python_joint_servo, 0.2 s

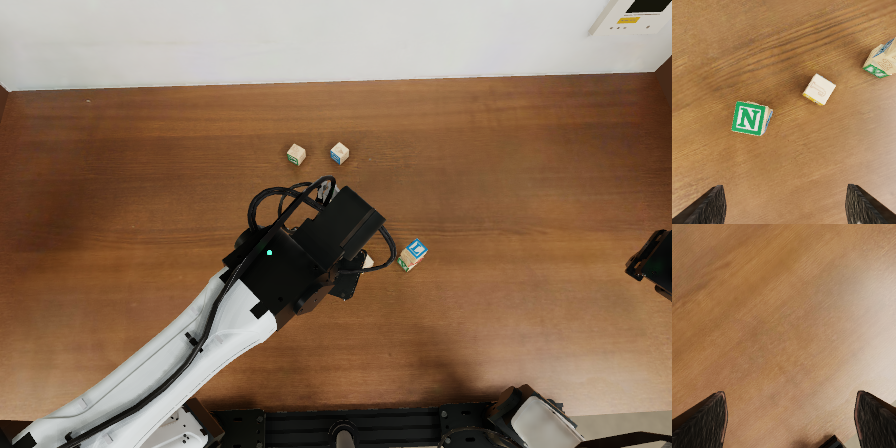R joints -44 71 78 -77 -2 -1, 193 -412 258, 26 -22 -94, -65 -76 0, 59. L joints -47 84 76 -61 -9 -22, 246 30 210, 36 -15 -92, -38 -93 0, 60. Camera 69 30 787, 37 -2 -93, -3 -100 1
right.servo_j([-0.760, 1.240, 1.368, -1.349, -0.037, -0.026])
right.gripper.move(0.059)
left.servo_j([-0.816, 1.460, 1.322, -1.069, -0.165, -0.387])
left.gripper.move(0.060)

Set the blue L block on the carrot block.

right.gripper.move(0.060)
left.servo_j([-0.802, 1.405, 1.303, -1.080, -0.201, -0.431])
